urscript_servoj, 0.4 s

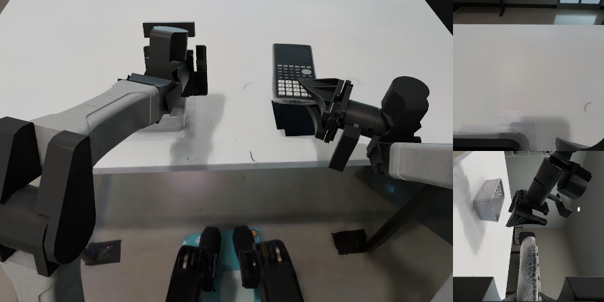R joints -3 107 55 50 -68 -90, 479 -134 168, 42 91 -1, 3 0 100, 20. L joints -16 115 88 -1 -13 -8, 556 119 108, 89 -3 -45, -2 -100 2, 73. Camera -14 28 614, 60 -1 -80, -1 -100 1
servoj([-0.0480, 1.8611, 0.9621, 0.8762, -1.1934, -1.5667]) # right
rq_move(188) # right
servoj([-0.2868, 2.0049, 1.5430, -0.0192, -0.2309, -0.1434]) # left
rq_move(4) # left

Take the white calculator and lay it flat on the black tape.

rq_move(255) # right
servoj([-0.2503, 1.8418, 1.4595, 0.0317, -0.0020, -0.3334]) # left
rq_move(5) # left
